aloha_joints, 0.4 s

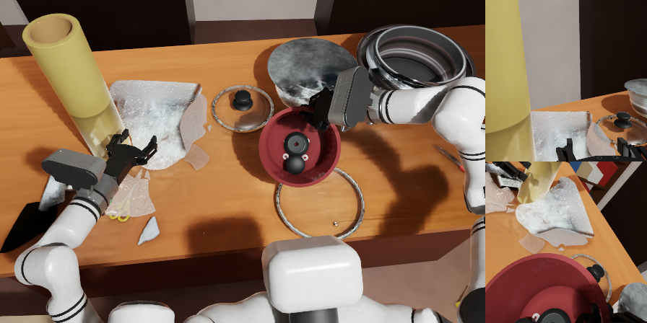R joints 60 81 -78 -100 -112 -92 152, 463 -54 227, 55 53 -64, 83 -27 49, 11. L joints -2 -107 44 122 108 75 -150, 432 317 183, 93 -27 -25, -29 -96 -4, 62. Camera -60 102 816, 55 -2 -83, -4 -100 0
[-0.032, -1.874, 0.761, 2.136, 1.881, 1.310, -2.626, 1.00, 1.045, 1.411, -1.357, -1.750, -1.957, -1.603, 2.653, 0.18]

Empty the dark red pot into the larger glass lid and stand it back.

[-0.032, -1.874, 0.761, 2.136, 1.881, 1.310, -2.626, 1.00, 0.802, 1.373, -1.232, -1.924, -1.850, -1.532, 2.308, 0.00]
